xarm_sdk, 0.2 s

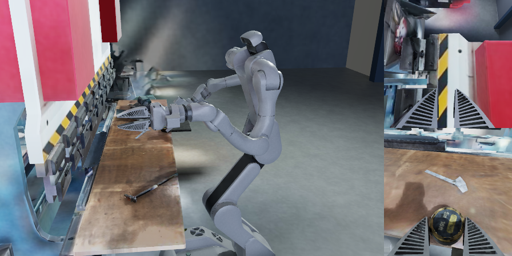R 172 -529 23, 74 1 -67, 1 -100 0, 67. L 521 375 400, 99 10 0, 0 0 100, 30. Base. Camera 611 1672 838, -25 -91 -34, -96 27 0
right.set_servo_cartesian([172.3, -528.7, 23.1, -179.8, -48.0, 0.3])
right.set_gripper_position(478)
left.set_servo_cartesian([520.7, 375.0, 399.7, 90.1, 0.2, 95.9])
left.set_gripper_position(216)
base.move(0.0, 0.0, 0.0)

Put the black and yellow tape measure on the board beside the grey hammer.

right.set_servo_cartesian([172.3, -528.7, 23.1, -179.7, -47.9, 0.2])
right.set_gripper_position(352)
left.set_servo_cartesian([520.5, 375.0, 399.7, 90.2, 0.2, 95.8])
left.set_gripper_position(228)
